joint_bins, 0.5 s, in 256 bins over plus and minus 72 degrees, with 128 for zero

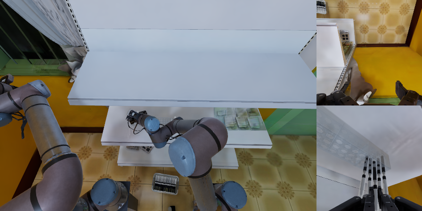R joints 126 -60 115 -193 -87 -2, 483 225 683, 58 47 -66, -64 77 -1, 10. L joints 128 -96 93 -110 -106 36, 387 683 992, 48 1 -88, 1 100 2, 88. Camera -109 29 1656, 57 3 -82, 2 -100 -2

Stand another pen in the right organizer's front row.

115 111 144 130 140 117 0 128 128 128 128 128 128 255
